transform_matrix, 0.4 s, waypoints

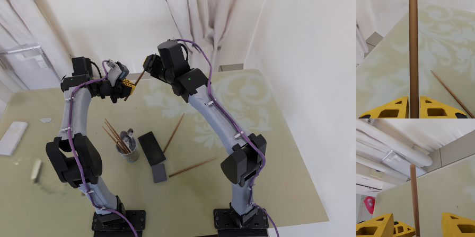R 464 79 349, 73 51 -46, 7 -72 -69, 35. L 442 172 263, 42 -78 -46, -87 -50 6, 5. Camera -93 -16 915, 51 2 -86, -1 -100 -2
right matrix: 0.680 0.067 0.730 0.464 -0.476 -0.716 0.510 0.079 0.557 -0.695 -0.455 0.349; gripper: 0.035
left matrix: 0.273 -0.865 0.420 0.442 -0.377 -0.498 -0.781 0.172 0.885 0.055 -0.462 0.263; gripper: 0.005

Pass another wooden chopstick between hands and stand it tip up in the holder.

right matrix: 0.685 0.065 0.725 0.493 -0.468 -0.724 0.507 0.103 0.558 -0.687 -0.466 0.331; gripper: 0.036
left matrix: 0.278 -0.864 0.420 0.441 -0.379 -0.500 -0.779 0.172 0.883 0.058 -0.467 0.262; gripper: 0.000
